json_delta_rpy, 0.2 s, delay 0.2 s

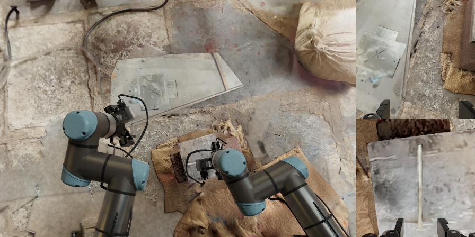R 462 -52 207, 0 0 -100, 100 6 0, 48. L 618 265 300, 8 -21 -97, -94 -35 0, 87. Camera 499 93 1202, 14 -1 -99, -9 -100 0

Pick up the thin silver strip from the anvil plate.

{"right": {"position": {"x": -0.2, "y": -0.4, "z": -1.5}, "grip": 0.25}}
